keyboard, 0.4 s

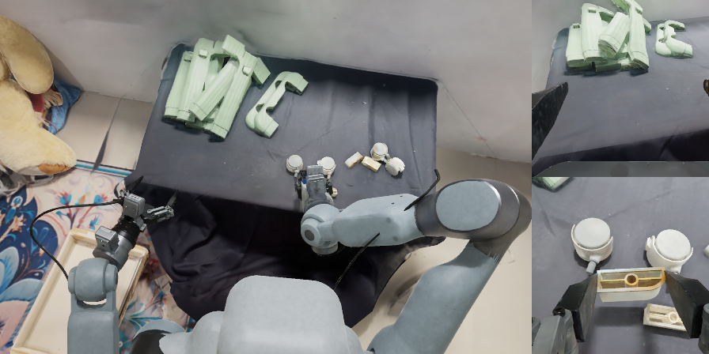R 149 1090 511, 4 69 72, 99 -13 8, 56. L -260 1006 453, 35 24 91, 93 1 -36, 101. Camera 1168, 1 91 42, 100 -2 0

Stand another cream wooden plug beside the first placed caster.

R> a32 f13 s3 i8 e9 j7 x11
